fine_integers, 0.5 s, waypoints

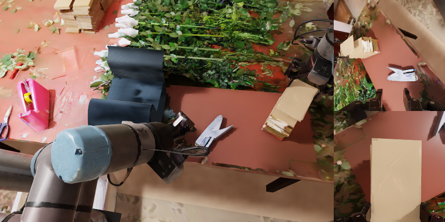R 513 -308 151, 1 0 -100, 47 88 0, 77. L 279 33 248, 48 -43 -77, -57 51 -64, 36. Camera 71 2 757, 46 16 -87, 16 -98 -9
51319,-30790,15097,7679,30408,5,7689,27930,3326,24836,-11124,24822,-9097,3606

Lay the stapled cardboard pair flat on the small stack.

51314,-30806,13182,7652,30456,34,6041,27933,3310,24850,-11126,24812,-9104,3640
